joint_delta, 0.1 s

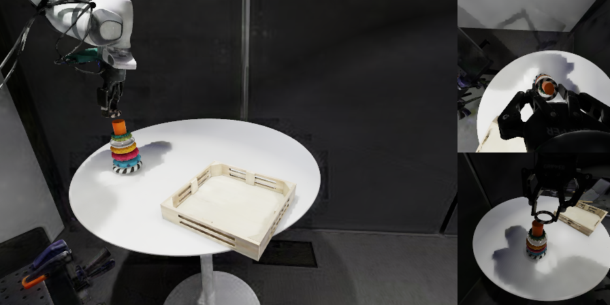R joints 21 20 14 -107 15 124 74, 481 397 232, -19 22 -96, 73 68 1, 61. Camera 184 -484 528, 61 64 -48, 72 -69 -1

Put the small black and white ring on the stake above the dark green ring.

R516534490538472497533459
